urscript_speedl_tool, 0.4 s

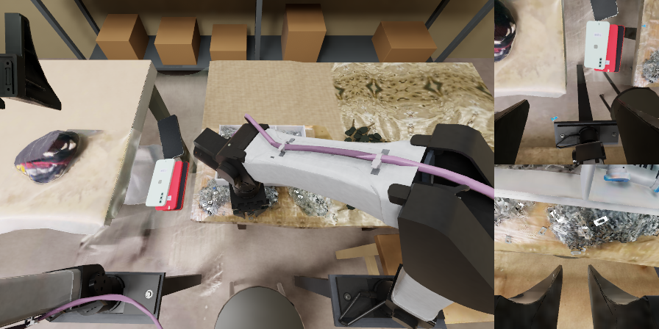R 1 535 127, 2 100 2, 99 -2 14, 25. L -340 254 232, 2 88 47, 100 0 -3, 87. Camera 571, -1 90 43, 100 1 0

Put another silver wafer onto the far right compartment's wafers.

speedl(in_tool([-0.002, 0.001, 0.013, 0.00, 0.00, 0.00]), a=5) # right
rq_move(179) # right
speedl(in_tool([0.000, 0.000, 0.000, 0.00, 0.00, 0.00]), a=5) # left
rq_move(0) # left
